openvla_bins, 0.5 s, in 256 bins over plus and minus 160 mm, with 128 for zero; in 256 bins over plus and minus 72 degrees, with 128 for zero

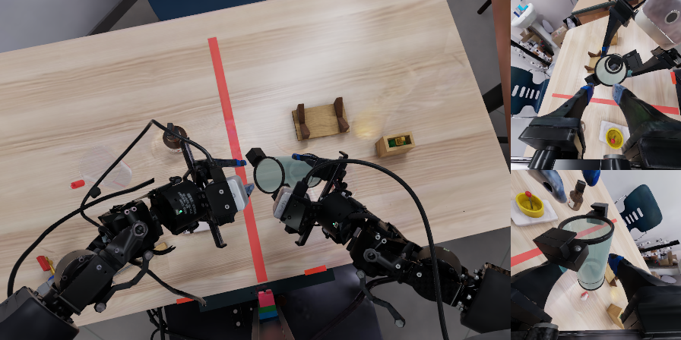R 55 8 655, -55 -49 67, 36 -87 -34, 60. L -15 8 606, 72 -34 60, 31 94 16, 31. Camera 779, 1 -21 -98

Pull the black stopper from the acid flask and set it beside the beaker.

88 124 150 113 78 151 53 79 106 153 113 127 74 103
